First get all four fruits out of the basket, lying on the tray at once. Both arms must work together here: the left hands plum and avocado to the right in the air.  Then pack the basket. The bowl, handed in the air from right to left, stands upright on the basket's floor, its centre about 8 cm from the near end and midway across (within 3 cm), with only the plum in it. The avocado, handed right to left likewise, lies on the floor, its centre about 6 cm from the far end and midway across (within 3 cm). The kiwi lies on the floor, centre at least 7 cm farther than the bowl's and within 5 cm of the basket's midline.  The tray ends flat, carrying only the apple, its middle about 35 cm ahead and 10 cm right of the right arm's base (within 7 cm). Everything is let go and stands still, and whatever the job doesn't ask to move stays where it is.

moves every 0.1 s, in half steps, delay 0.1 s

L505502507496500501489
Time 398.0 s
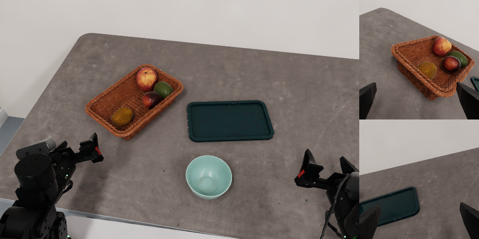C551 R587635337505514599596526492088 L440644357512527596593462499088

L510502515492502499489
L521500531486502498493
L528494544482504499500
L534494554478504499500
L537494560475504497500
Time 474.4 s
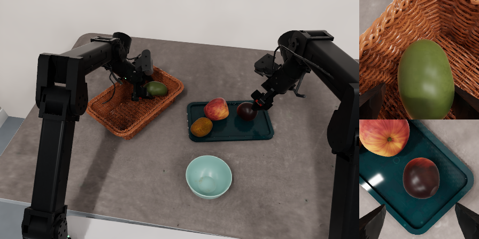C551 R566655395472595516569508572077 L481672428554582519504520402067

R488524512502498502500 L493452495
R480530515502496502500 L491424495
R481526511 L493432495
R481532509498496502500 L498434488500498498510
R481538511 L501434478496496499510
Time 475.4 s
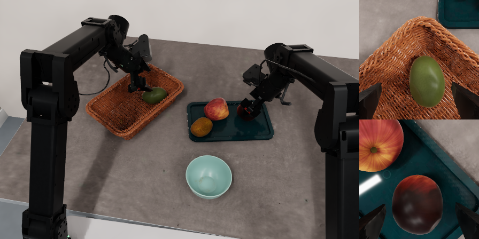C551 R561669400471594516567507574077 L482654419551584519511515402077

R488518502 L552496450490470499500
R490512501 L550498451490468499500
R492508499500500502460 L552496450492468499500
R494506499500500502460 L550496451492468499500
R495502497498500502460 L550498451492468499500
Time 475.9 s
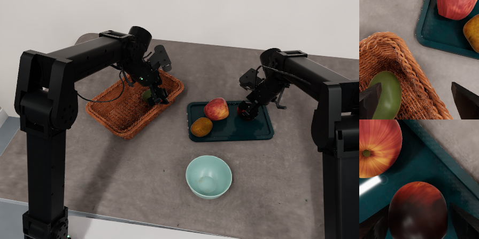C551 R559673401471594517567507574061 L493655405545587521532506405077

R495500497498500502460 L550498451492468499500
R495500497498500502460 L552498450492468497500
R495500497498500502460 L552496450492468497500
R495490497 L550496451490468497500
R495482497 L546496455492470499500
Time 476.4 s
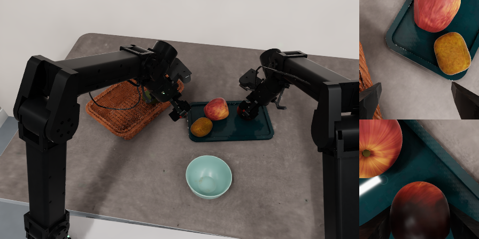C551 R559673401471594516566508574057 L505657392539590522552499415077

R498482498 L530496472496478499500
R498470500 L523494479498480498500
R498460500 L520492483498482498500
R498458500 L526492480498486498500
R497464496 L522492483498488498500
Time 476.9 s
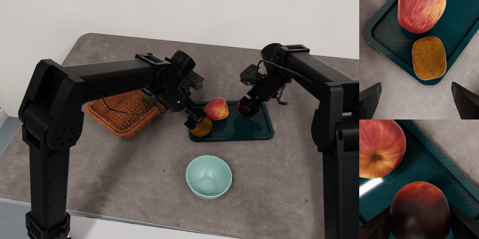C551 R559668401471594516567508574057 L511658384534591522564495423077

R497470496 L515492490500490498500
R498474498 L511494492502492498500
R498476500 L509494495502494498500
R498476498 L510492497502494498500
R498478498 L510490499502494498500
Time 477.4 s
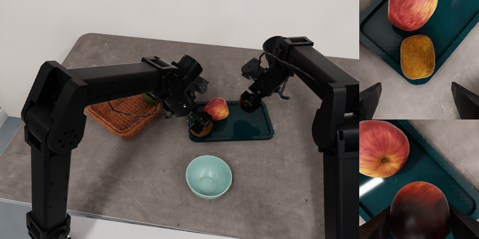C551 R559663401471594516567508574057 L514659381533592522568492427077

R498478498 L512490496502494500500
R498482500 L510490497
R498488498 L506494499
R498492498 L503494504
R498494498 L503494504
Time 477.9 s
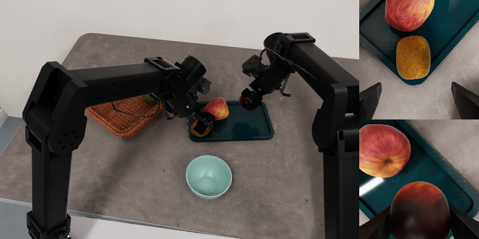C551 R559660401471594516567508574057 L515658380533592522570492429077

R498494498 L503494504
R498494498 L503494504
R498494500 L503494504
R500498500 L502494502
L502496502
L502496502
hold
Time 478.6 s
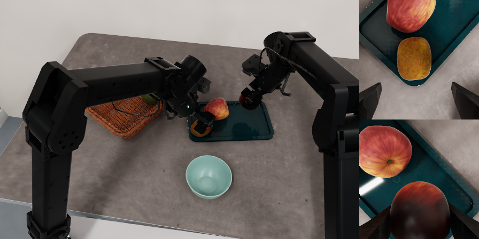C551 R559659401470594516566508574057 L515658380532592523570493429077

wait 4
L505510503502500500493
L509518509504498501493
L516540516507498505500
L519560520507496509500
L521566523505496507500
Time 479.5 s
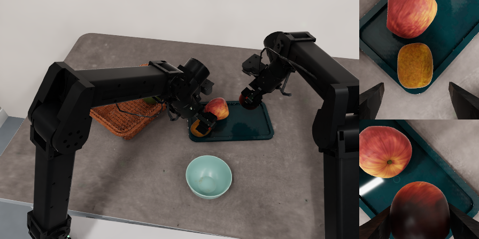C551 R559659401470594516566508574057 L518662382531591527571496429071

L521562523
L517552520
L514544514
L510530511
L505522507
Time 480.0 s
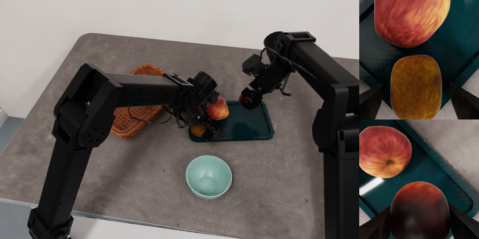C551 R559659401470594516566508574057 L522673386529591529572499430071

L503514504500500500460
L500510502500500500460
L498508500498500500460
L498510498498500502460
L498510498498500502460
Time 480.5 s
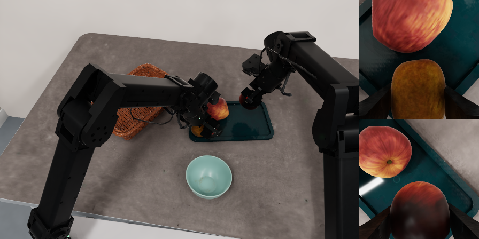C551 R559659401470594516566508574057 L523674387529591530572499430049

L495510497498500502460
L495498497
L498486498
L498458498
L498432498
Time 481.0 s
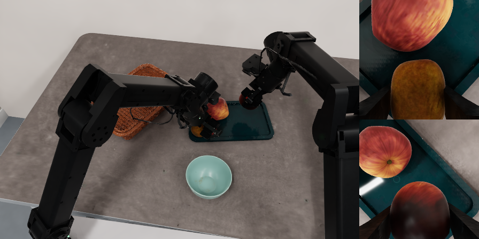C551 R559659401470594516566508574057 L522674387528592529572499430049

L500428500
L498444498
L495474495
L497490494
L500494498
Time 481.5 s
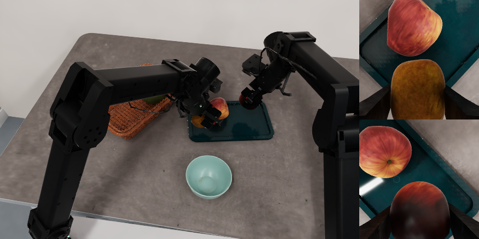C551 R559659401470594516566508574057 L522663387528592529572500430049

L502494500
L502494500
L502494500
L500496500
L500496500
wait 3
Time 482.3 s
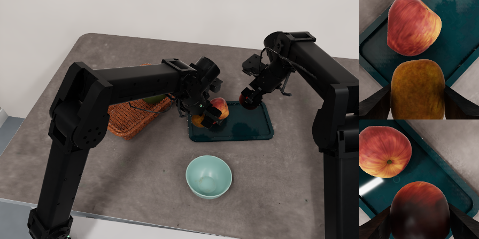C551 R559659401470594516566508574057 L522662387528591529572500430049

hold
R495500491500500498490 L494496503
R490498483 L489494506
R479496467499498494490 L476486513
R472494456499498490490 L464482519498500500490
R466492444496500488490 L453480523
R463492440496500488490 L451480523496502503490
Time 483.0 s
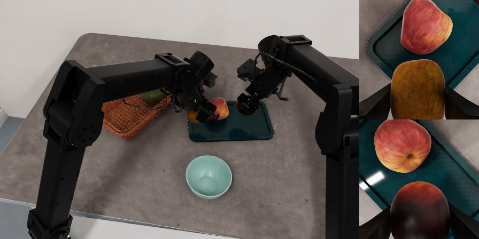C551 R554659393473595513565508575057 L517659390528591529573500431049

R465494440496502488490 L449482525
R465494440498502488490 L447486526496502503490
R467494440498502488490 L445490526
R467492440499500490490 L445490526496502501490
R467494440497502490490 L445492526496504501490
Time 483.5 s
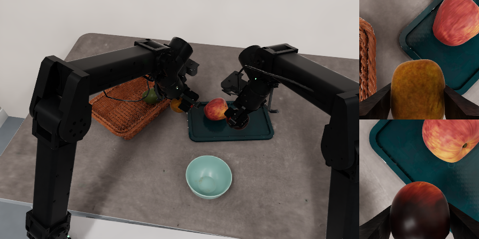C551 R545657378480598510565506576057 L505655396526592528573500432049

R467494440496502488490 L445492526494504501490
R467494438496502488490 L447492526
R469494436496502486490 L447492524496502501490
R469494438496502486490 L446500522
R469494436496502486490 L447500524496502503490
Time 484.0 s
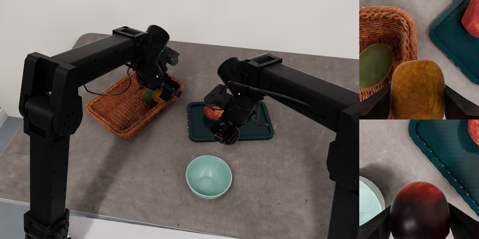C551 R536655364487599506564503577057 L492652403525593526574499432049

R471494435496502488490 L449506525494504503490
R471494435496502488490 L449512525494504501490
R471494435496502486490 L454524519494504501490
R471494435496502486490 L462530515
R476502443496502488490 L479542509
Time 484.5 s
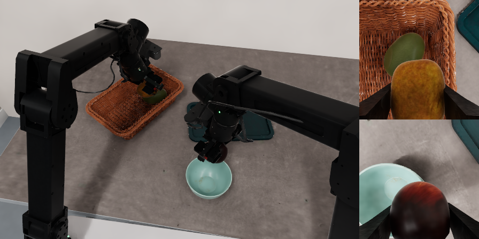C551 R526654349494600502563502578057 L480653409523594524574499433049

R481510450498502488490 L487554506
R491532467501502490490 L496562503
R498548482501502494490 L501562504
R502536498 L503540504
R501534506 L503534504
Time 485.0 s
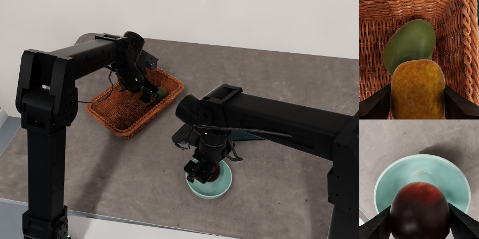C551 R522660339499600499563501578057 L477664410524594524573498432049

R503534504 L498540498
R505538503 L495544497
R505526503 L495542493494500503490
R503522504 L493542491492500503490
R505520503 L495532495
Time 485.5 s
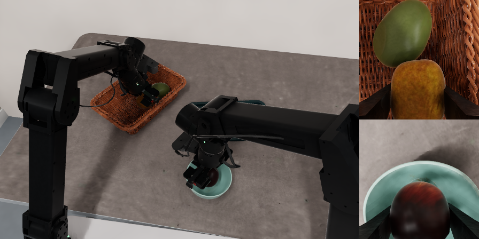C551 R522666339499600500563501578057 L478669410525594524573498432049

R505520503 L500518500
R505518503 L500518500
R505514503 L498520498
R505514503 L498518500
R506514503 L498518500
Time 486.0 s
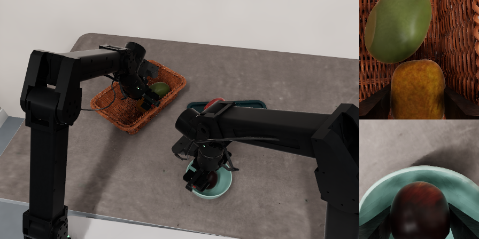C551 R522670340499600500563501578057 L477672410524594523573498432049

R506512501501502496514 L498514498498500500514
R506506503501502496508 L498512498498500500508
R506502503504502497506 L498510498498500500506
R505500503 L498508498
R505500503 L498508498
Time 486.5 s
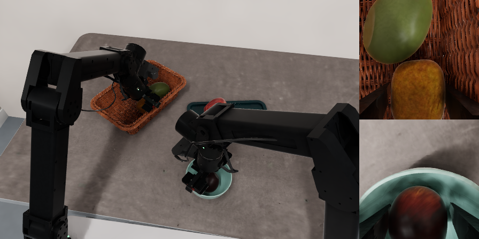C551 R522672339499600499563501578065 L477673410524594523573498432057

R505500503 L498510498
R504500501 L500508498
L500504498
hold
hold
